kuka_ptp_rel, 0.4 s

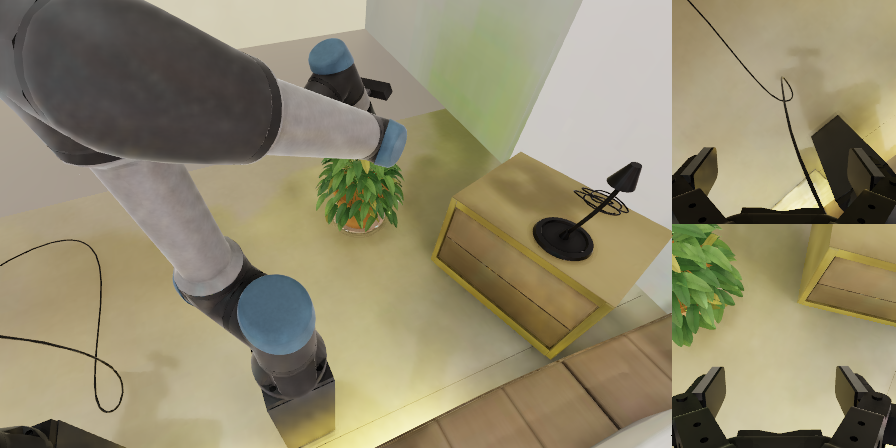R joints -237 -96 129 -149 -100 3, 338 -601 640, 9 -45 -89, -89 -44 13, 71. L joints -203 -117 116 -90 -91 18, 332 250 751, 1 -2 -100, -66 -75 1, 85. Camera -279 -233 1152, 62 -26 -74, -39 -92 0

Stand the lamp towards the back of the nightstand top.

R: PTP_REL {A1 -10.12, A2 11.62, A3 -0.72, A4 -19.83, A5 1.69, A6 -3.05}
